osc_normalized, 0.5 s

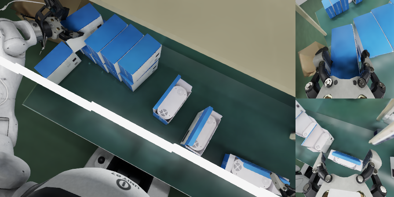R 352 -444 308, 74 34 -58, 39 -92 -4, 120. L 508 470 248, 80 -31 -51, -45 -88 -17, 91. Camera 239 -1 918, 19 10 -98, 46 -89 0

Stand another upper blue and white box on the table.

[0.000, 0.000, 0.000, 0.000, 0.000, 0.000, -1.00, -0.414, 0.132, -0.003, -0.001, -0.007, 0.139, 0.16]
